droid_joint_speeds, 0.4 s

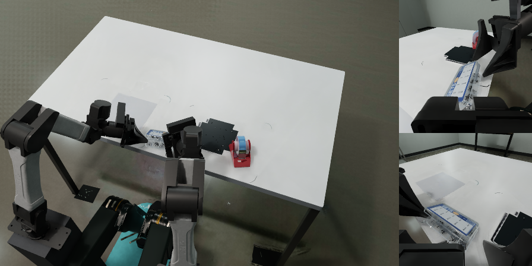R joints 17 108 52 27 -24 -11, 432 -55 37, 65 62 -44, 68 -73 -2, 71. L joints -6 114 53 28 54 29, 418 76 21, 40 -86 -33, -91 -42 -1, 1. Camera -210 -371 1049, 57 21 -80, 34 -94 0

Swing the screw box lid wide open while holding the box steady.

[-0.09, 0.17, 0.40, -0.33, -0.35, -0.23, 0.03, 0.00, 0.00, 0.00, -0.01, 0.00, 0.00, 0.97]
